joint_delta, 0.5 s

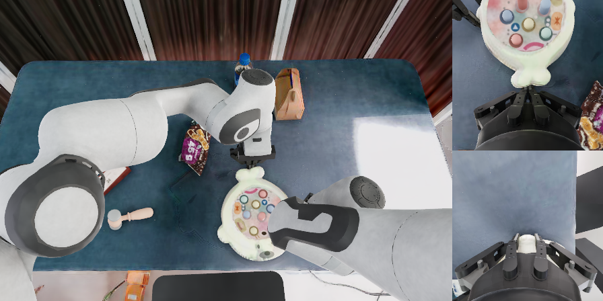R joints -14 12 22 -156 28 170 38, 394 -195 22, 4 17 -99, -97 24 0, 33. L joints 10 57 -46 -91 35 119 82, 557 -62 23, -23 -3 -97, -13 99 0, 1. Camera 207 -12 866, 43 3 -90, 6 -100 0

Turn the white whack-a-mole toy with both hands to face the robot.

R506497502497506503517467 L485504504515487487517499
